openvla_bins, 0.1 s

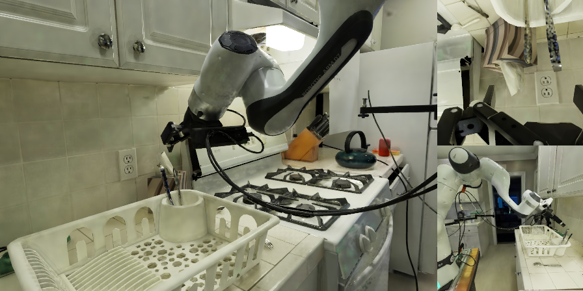R -93 7 709, -38 57 73, -85 10 -52, 85. Camera 365, -2 -99 -15

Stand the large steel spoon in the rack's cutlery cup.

128 128 128 128 128 128 254
